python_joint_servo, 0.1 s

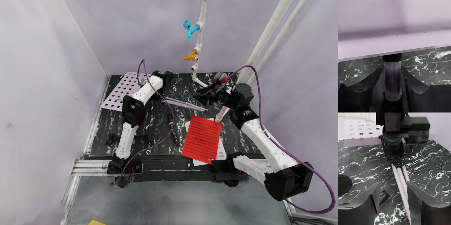R joints 16 60 49 11 -42 1, 297 -102 327, 53 85 -1, 85 -53 -2, 36. L joints -30 137 129 -83 -34 -102, 440 137 97, 26 50 -83, 94 -32 10, 19. Camera -121 27 853, 51 2 -86, 0 -100 -2
right.servo_j([0.274, 1.050, 0.848, 0.186, -0.736, 0.025])
right.gripper.move(0.036)
left.servo_j([-0.521, 2.383, 2.244, -1.457, -0.602, -1.782])
left.gripper.move(0.019)

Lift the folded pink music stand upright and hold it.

right.gripper.move(0.037)
left.servo_j([-0.546, 2.196, 2.122, -1.418, -0.749, -1.735])
left.gripper.move(0.000)
